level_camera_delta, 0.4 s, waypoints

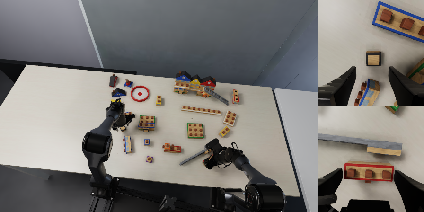R 321 1010 277, -14 97 21, 86 1 51, 97. L -189 1000 458, -3 100 -1, 87 3 49, 56. Camera 1056, 2 86 51, 100 -3 0

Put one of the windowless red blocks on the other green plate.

R500500500500500500501 L499504505497498497499
